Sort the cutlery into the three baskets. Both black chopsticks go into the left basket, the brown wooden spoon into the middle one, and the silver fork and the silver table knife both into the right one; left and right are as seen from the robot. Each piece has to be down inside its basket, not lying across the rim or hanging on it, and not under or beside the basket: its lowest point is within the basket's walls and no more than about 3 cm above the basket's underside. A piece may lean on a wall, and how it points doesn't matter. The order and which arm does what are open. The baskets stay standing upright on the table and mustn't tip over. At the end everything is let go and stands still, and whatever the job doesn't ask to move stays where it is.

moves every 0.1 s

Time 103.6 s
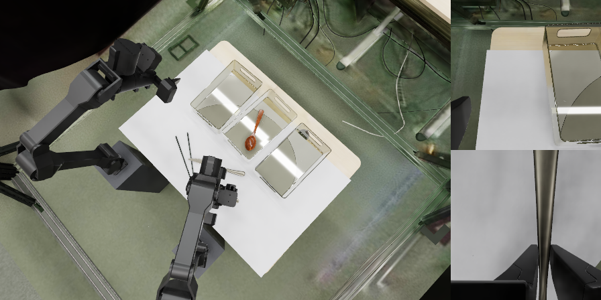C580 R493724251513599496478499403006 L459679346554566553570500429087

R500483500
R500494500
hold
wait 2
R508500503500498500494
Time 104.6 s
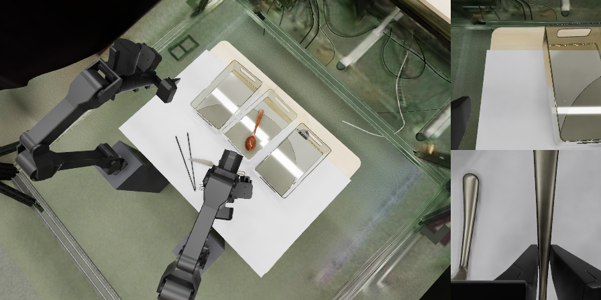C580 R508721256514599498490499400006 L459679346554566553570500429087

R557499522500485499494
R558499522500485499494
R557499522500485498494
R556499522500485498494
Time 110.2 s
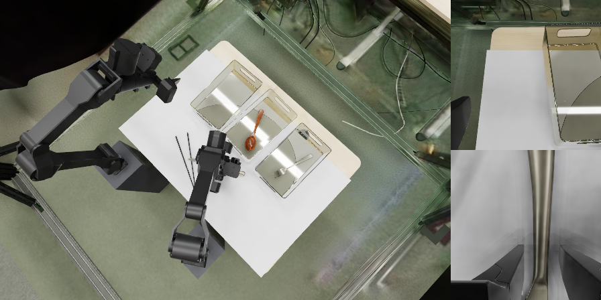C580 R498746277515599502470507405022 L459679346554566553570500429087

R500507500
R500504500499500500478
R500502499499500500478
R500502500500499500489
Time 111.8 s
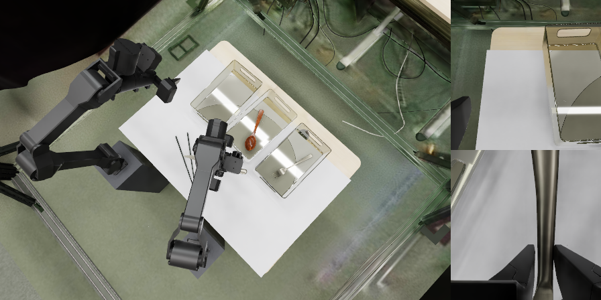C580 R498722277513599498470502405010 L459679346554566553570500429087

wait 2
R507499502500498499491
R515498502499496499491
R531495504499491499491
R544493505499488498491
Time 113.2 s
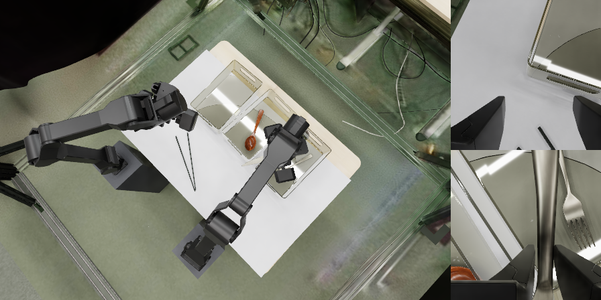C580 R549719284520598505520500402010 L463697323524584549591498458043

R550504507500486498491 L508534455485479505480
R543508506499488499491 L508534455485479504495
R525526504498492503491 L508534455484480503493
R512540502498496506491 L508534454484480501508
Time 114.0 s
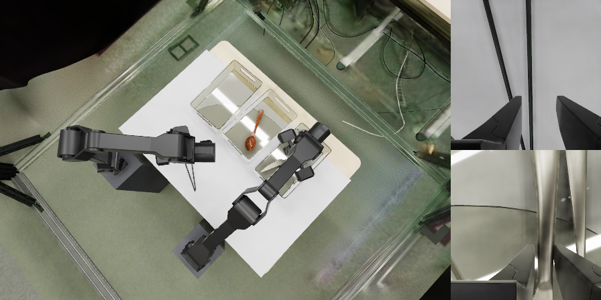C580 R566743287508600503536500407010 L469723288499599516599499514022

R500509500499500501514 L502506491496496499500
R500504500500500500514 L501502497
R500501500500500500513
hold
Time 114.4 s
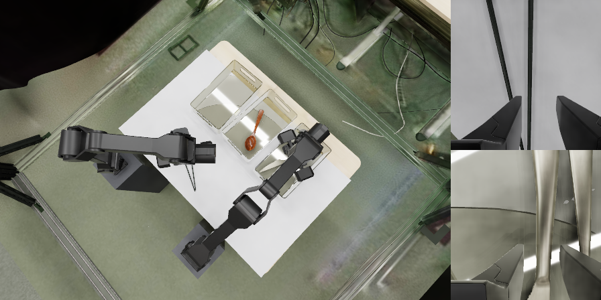C580 R566744287508600503536500407023 L469724286499599513599499516022

hold
hold
hold
R499492497 L500512500
R498482496501500499500 L500525500
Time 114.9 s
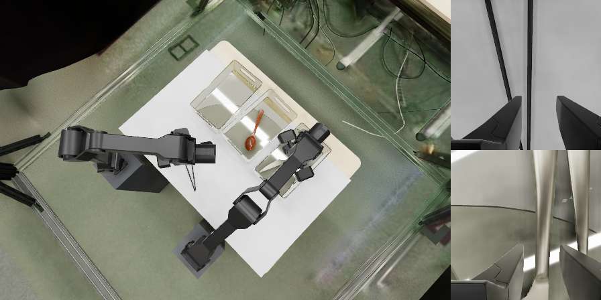C580 R566742286508600503536500407023 L469727286499599513599499516022

R495463490502499497500 L499536500501500501500
R492449486502498495500 L499539499
R488446477503493492506 L499535500
R485448471504489489506 L500528500
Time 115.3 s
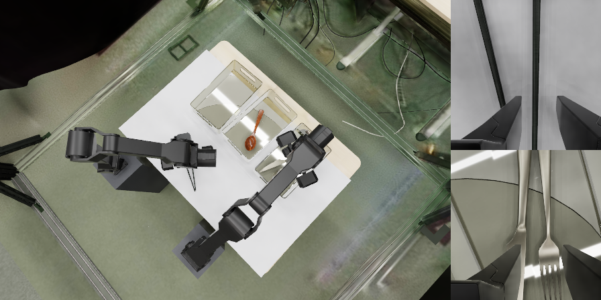C580 R562723279516598508542500409028 L469741286498599514599499516022

R483457466506485487510 L500519500
R482461463507483486506 L500512499
R482467463508482487510 L500508500
R481467466509482487506 L499507500
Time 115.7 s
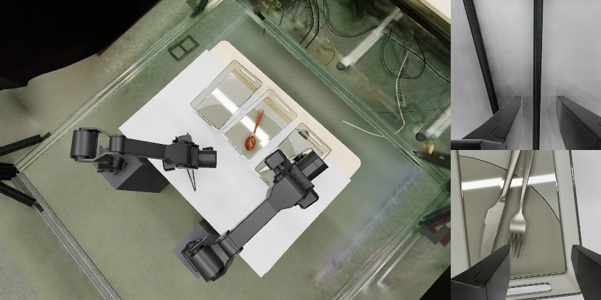C580 R556707265530593524562500422041 L469746286498599514599499516022

R486476474507487491506 L499504500500501500479
R490484483504491494500 L500501499500501500479
R496493492502496498500 L500493500500500500492
R499498498 L499486500
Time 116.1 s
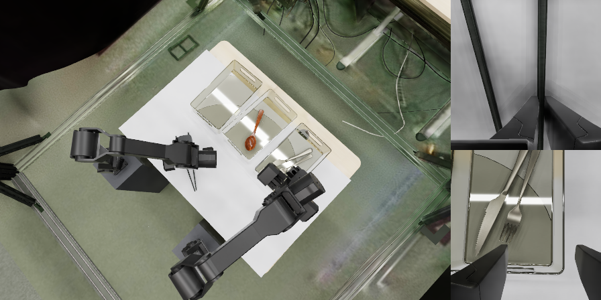C580 R553701259533589533571500429043 L469746286499599514599499515003

L500471500
L499459500
L499452500
L499453500
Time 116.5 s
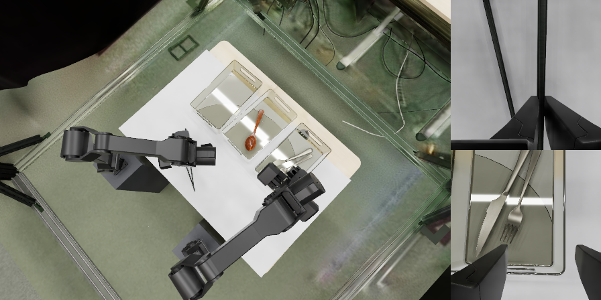C580 R553701259533589533571500429043 L469732286498599514599500515003

L499465500
L499477500
L499490500
L500497500
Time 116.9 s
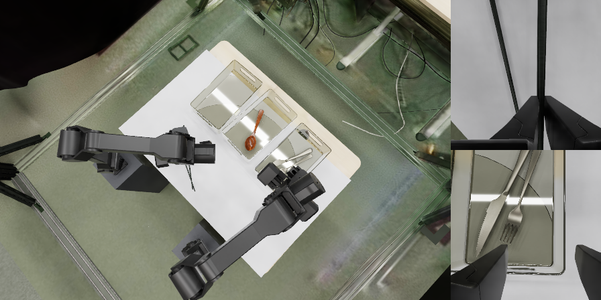C580 R553701259533589533571500429043 L469721286498599514599500515003

hold
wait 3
L504497507501502500498
L507495514501503501498
L516491530503506501498
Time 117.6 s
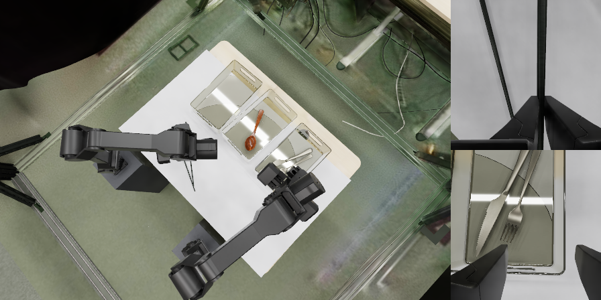C580 R553701259533589533571500429043 L471720290498599515599500513003

L522488542504508500498
L526487550505510500498
L528487552505511500498
L529490554506511500498
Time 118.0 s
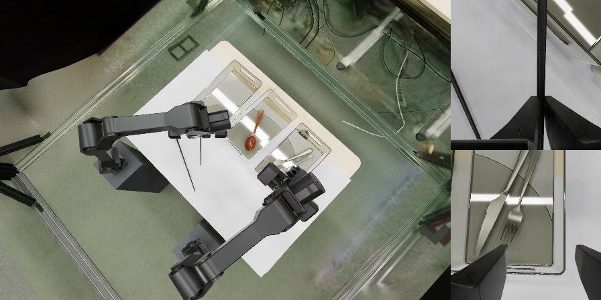C580 R553701259533589533571500429043 L481715310501598521600500498003

L529492555507511500498
L530496555508510500498
L530498555508511499498
L530499554508511499498
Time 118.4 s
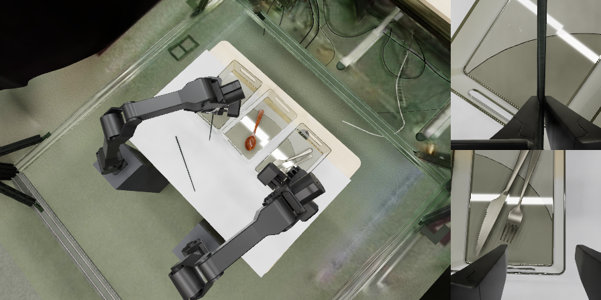C580 R553701259533589533571500429043 L493715332505595530599500483003

L530498554508511499498
L525504545506509499498
L520511537503507499498
L512531520496504501498
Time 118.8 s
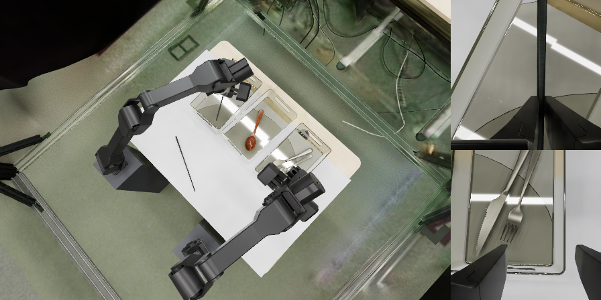C580 R553701259533589533571500429043 L502719349510593535596501472003

L506546508491502503498
L502552501489501504498
L502552500488500504498
L501536500492500502498
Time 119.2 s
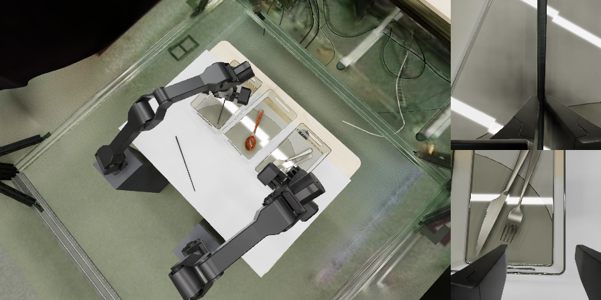C580 R553701259533589533571500429043 L503738350505598520596501471003

L500522500495500501498
L500509501498500500520
L501504500499500500520
L500501500500500500517
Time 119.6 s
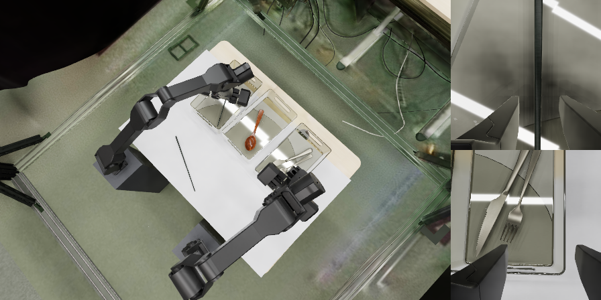C580 R553701259533589533571500429043 L503742350505598517596500471025

hold
hold
hold
hold
L499492499
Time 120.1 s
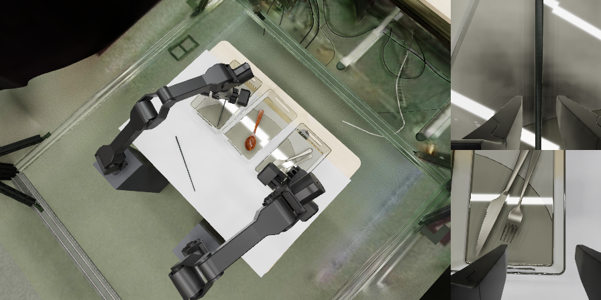C580 R553701259533589533571500429043 L503742350505598517596501471022

L498482497502500499500
L495464493504500498500
L492451489506499498500
L485454478505495499500
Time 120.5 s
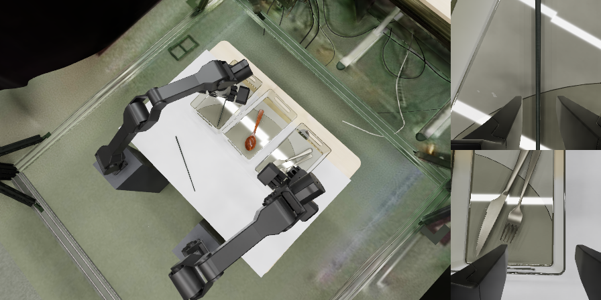C580 R553701259533589533571500429043 L501727346507597523596500472022

L478463467503492500500
L473485457500489500500
L469500451497486500500
L467509448496484500500
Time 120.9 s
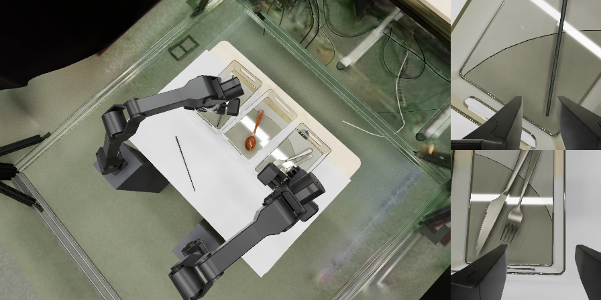C580 R553701259533589533571500429043 L491720331503597525599501485022

L467510448496484500500
L467511448496485500500
L468510448496484500500
L467510448496484500500
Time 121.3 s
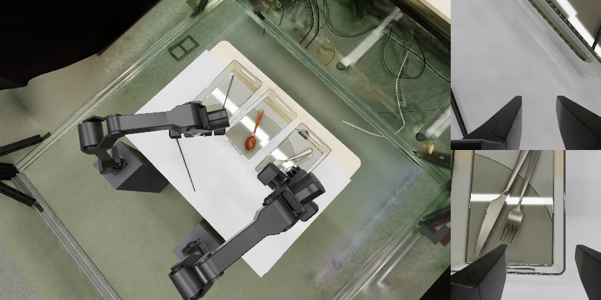C580 R553701259533589533571500429043 L477724308498598520600500510022

L467509447496484499500
L469509450496485499500
L471508453496486499500
L478506466497490500500
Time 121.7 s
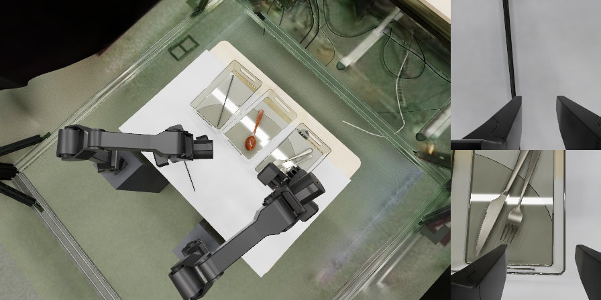C580 R553701259533589533571500429043 L465727288496599515595500530022

L485504477498493500500
L493502490499496500500
L497501497
hold
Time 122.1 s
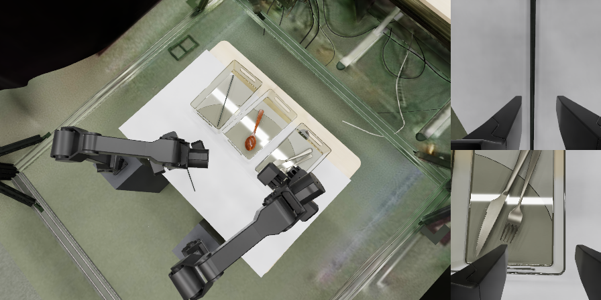C580 R553701259533589533571500429043 L462727284495599514594500535022

hold
hold
L501512500
L501523500
L499532500
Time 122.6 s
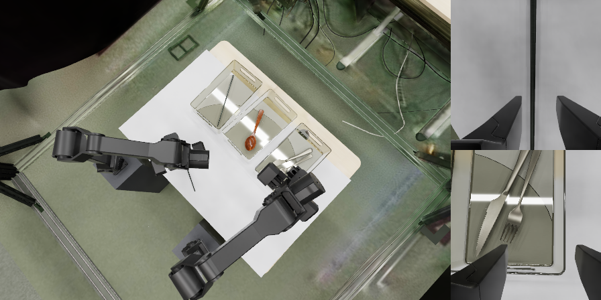C580 R553701259533589533571500429043 L462733284495599514594500534022

L500534500
L500531500
L500525500
L500517500
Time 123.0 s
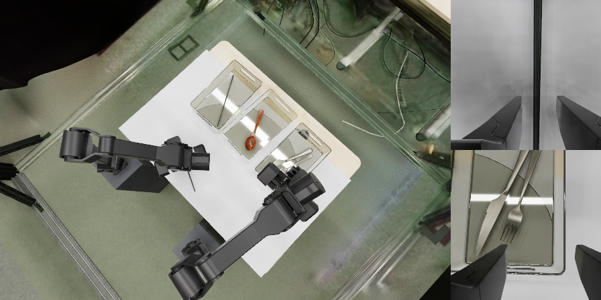C580 R553701259533589533571500429043 L462743284495599514594500534022

L499512500
L500508500
L499507500
L499504500500500500479
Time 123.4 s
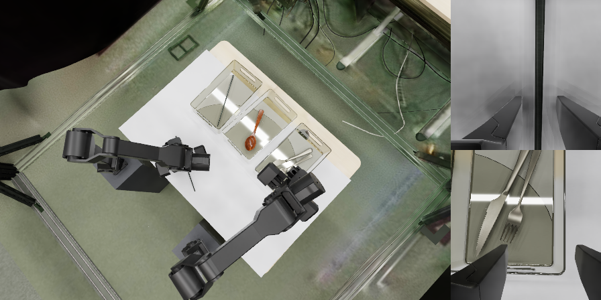C580 R553701259533589533571500429043 L462747284495599514594500534016

L500502500500500500479
L499501500500500500491
hold
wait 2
L499494500
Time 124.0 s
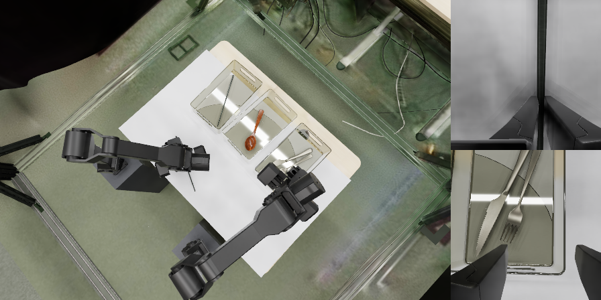C580 R553701259533589533571500429043 L462747284496599514594499534003

L499487500
L501471500
L499460500
L499453500
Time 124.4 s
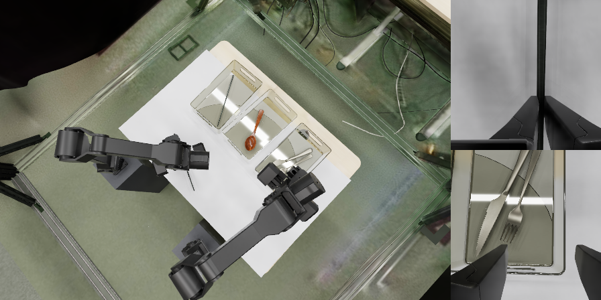C580 R553701259533589533571500429043 L462734284496599514594499534003

L499453500
L499466500
L499477500
L499491500
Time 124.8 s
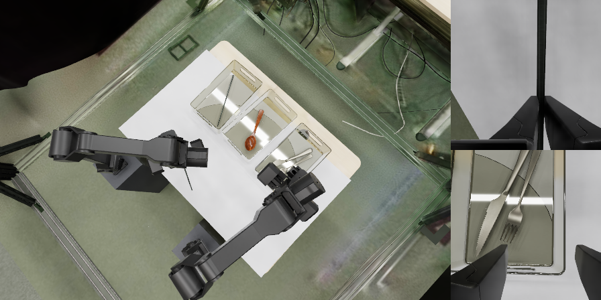C580 R553701259533589533571500429043 L462722284496599514594499534003

L500497500
hold
hold
hold
L504498505500504500498
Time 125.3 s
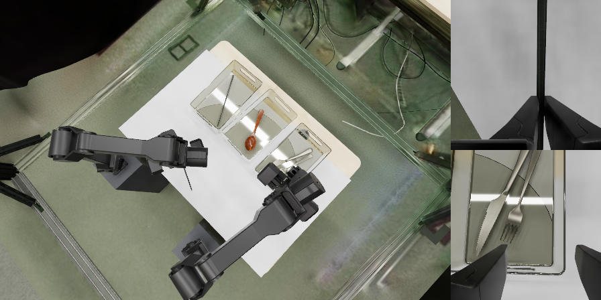C580 R553701259533589533571500429043 L462722284496599514594499534003

L507496510501507500498
L516492521502515500498
L522489530502521501498
L527487537503525501498
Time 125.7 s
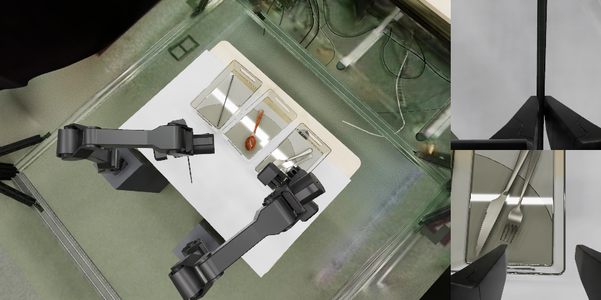C580 R553701259533589533571500429043 L469718294498599516599500512003

L528486539503526500498
L529487539503527500498
L529489539504527500498
L529493539504527500498
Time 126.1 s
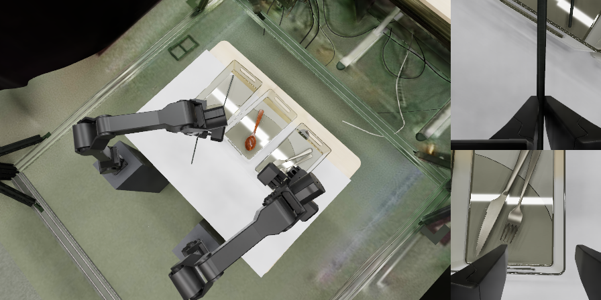C580 R553701259533589533571500429043 L481714310505598519597500474003

L530495539505527499498
L530497539505527498498
L530499539505527498498
L530499540504527498498
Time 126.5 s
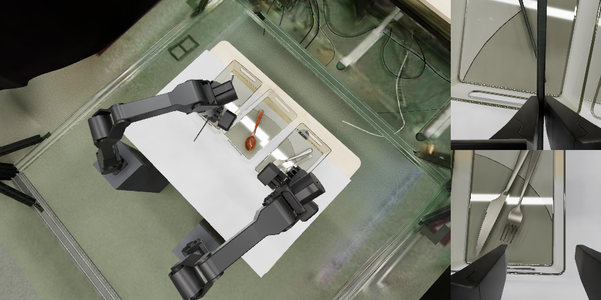C580 R553701259533589533571500429043 L493714326515597521580500441003

L530500539504528498498
L530500539504528497498
L529499538504527497498
L524507531502522499498
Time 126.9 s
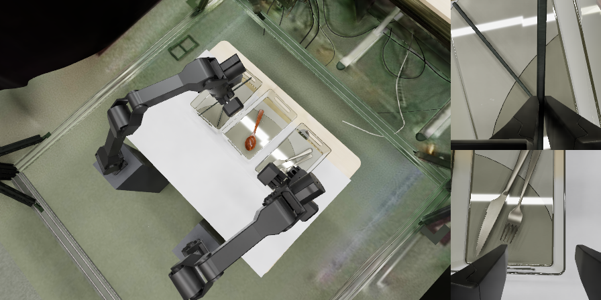C580 R553701259533589533571500429043 L503714340525595518556501417003

L519514524501517500498
L510534512498509504498
L505549505497504507498
L501556501496501509498
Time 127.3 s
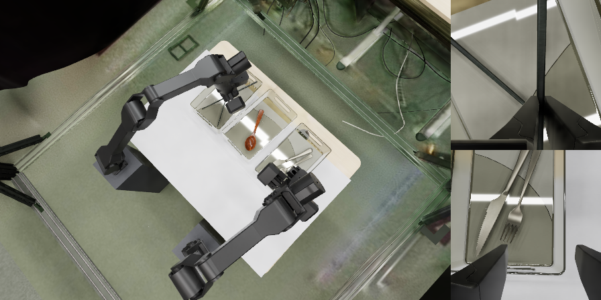C580 R553701259533589533571500429043 L508729346521597511542501409003

L501554500496500508498
L500537500497500506498
L500522500498500504498
L500509500499500502520
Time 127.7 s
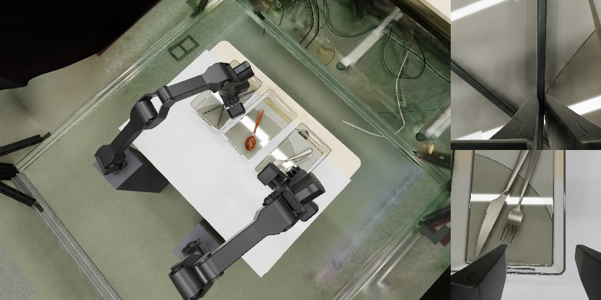C580 R553701259533589533571500429043 L508742346514599507542500409004

L501504500500500500520
L501501501500500500517
hold
hold
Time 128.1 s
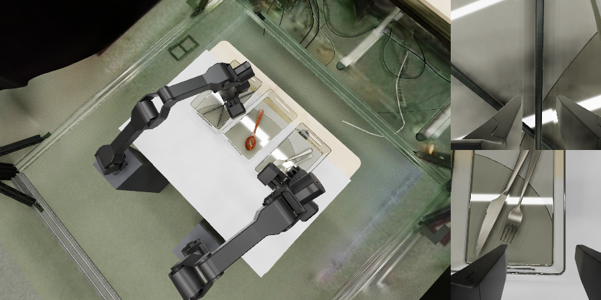C580 R553701259533589533571500429043 L508743346514599507542500409022

hold
hold
L497493500500500499500
L495484500
L489467500501500497500
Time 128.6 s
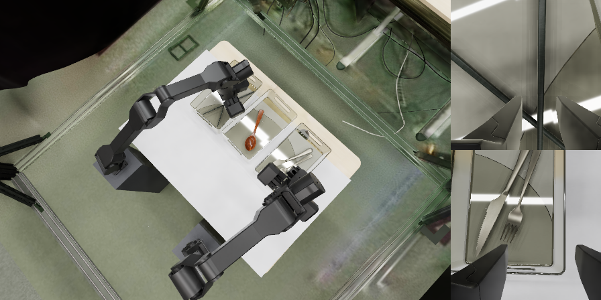C580 R553701259533589533571500429043 L506739346515599507542500409022

L485453501503499496500
L473451501503496495500
L464454502503493493500
L455463502504490492510
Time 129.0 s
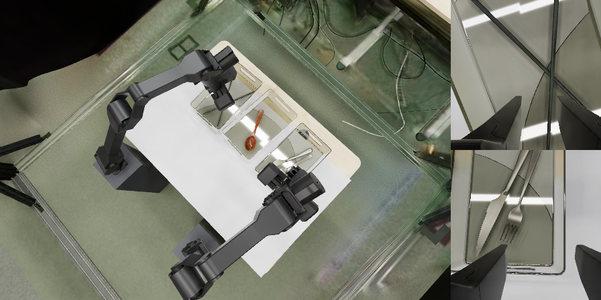C580 R553701259533589533571500429043 L497722347521597512547501412022

L451469504505488491510
L448474504505488492510
L448473504506488492505
L451474503506488493510
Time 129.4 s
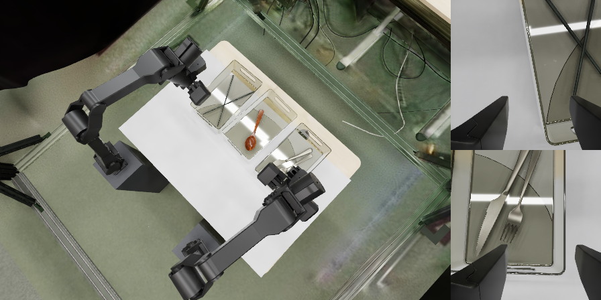C580 R553701259533589533571500429043 L474708349530592525563501422040

L454476503506488493505
L466483502504492495505
L478489502503495497500
L490495501
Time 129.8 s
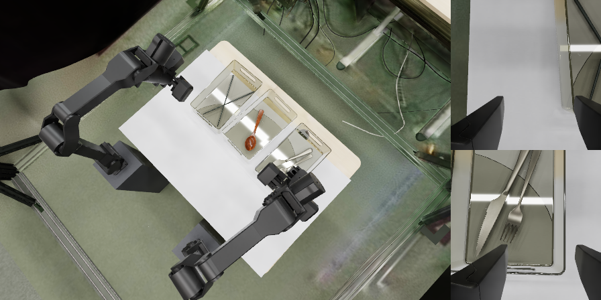C580 R553701259533589533571500429043 L462701350533589533571500429045

L497498500
hold
hold
hold
